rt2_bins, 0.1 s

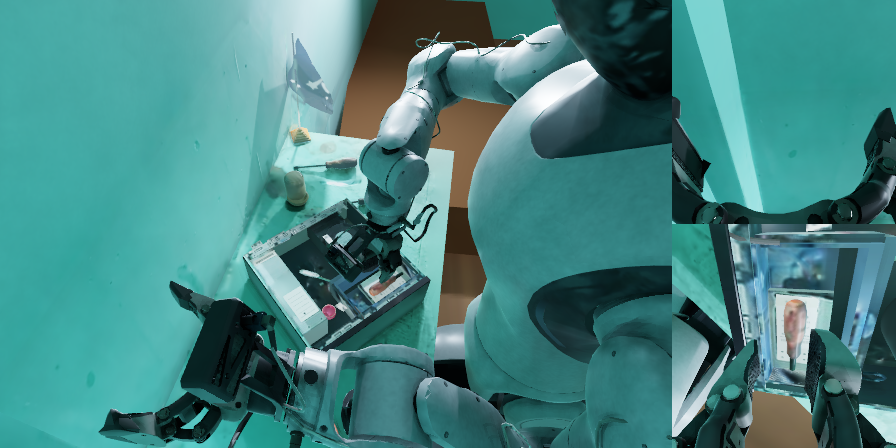R 231 -93 133, 1 25 -97, 66 -73 -18, 34. L 466 227 479, 98 -5 17, -6 -100 0, 121. Camera 266 355 857, 7 -61 -79, -99 -11 0

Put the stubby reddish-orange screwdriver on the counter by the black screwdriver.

0 128 128 127 128 128 128 186 128 128 128 128 128 128 0
